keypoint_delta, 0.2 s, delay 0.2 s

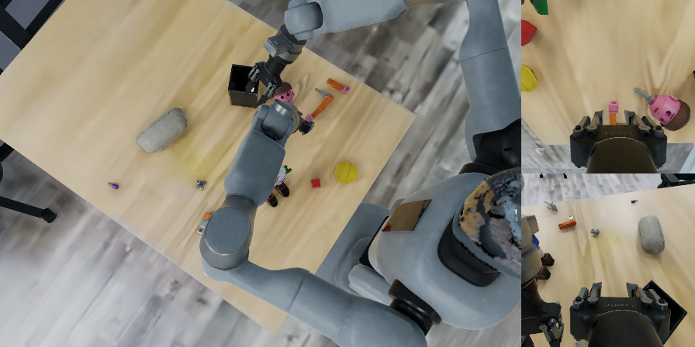R -43 1203 490, -47 79 -39, -64 -1 77, 44. L 120 1286 464, 35 87 35, -76 4 65, 39. Camera 1356, -1 97 22, 100 1 0

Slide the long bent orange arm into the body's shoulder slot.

R500500500503500496497500503 L509521506498499505505499499
